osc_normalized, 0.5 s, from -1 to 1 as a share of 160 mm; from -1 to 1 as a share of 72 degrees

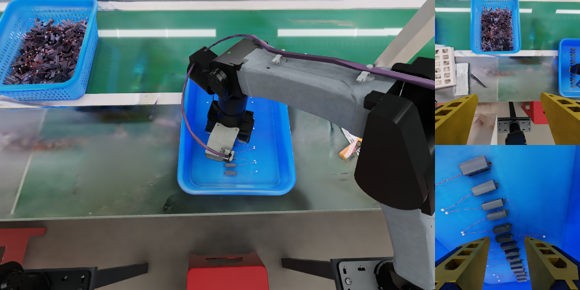R 327 -42 24, -1 0 -100, 32 95 0, 51. L 274 392 317, 50 -1 -87, 1 -100 2, 93. Camera 62 0 547, 41 -2 -91, -3 -100 1

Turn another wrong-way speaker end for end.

[-0.003, 0.002, 0.002, 0.000, 0.000, 0.000, -0.11, 0.000, 0.000, 0.000, 0.000, 0.000, 0.000, -1.00]
